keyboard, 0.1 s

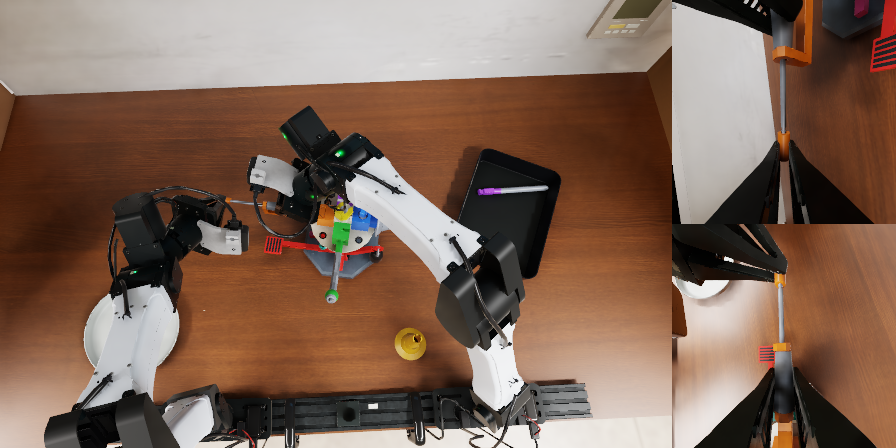R -99 737 326, -55 83 3, 15 7 99, 19. L -213 735 333, 36 51 78, -8 85 -52, 10. Camera 903, 0 93 37, 100 0 0

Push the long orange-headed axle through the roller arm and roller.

R> x19 L> d1 x10
